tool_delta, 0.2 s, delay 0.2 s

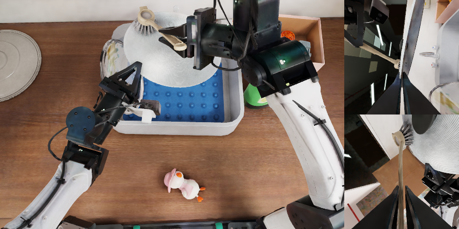R -12 463 345, -87 33 36, 2 76 -65, 14. L -76 575 338, 51 -15 85, 11 99 11, 4. Camera 894, 1 93 36, 100 -1 0

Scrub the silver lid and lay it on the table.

R460572433494493503486 L493498501501496503496
